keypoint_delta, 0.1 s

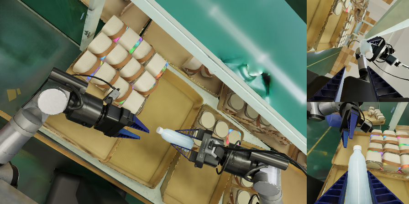R 354 667 -14, -79 51 33, 37 -2 93, 42. L 242 678 0, 94 17 -31, 28 -87 39, 49. Camera 1003, 38 92 14, 92 -38 0

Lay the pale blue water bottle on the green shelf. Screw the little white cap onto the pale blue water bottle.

R495485503509502523498502489 L490495501501496502499504499
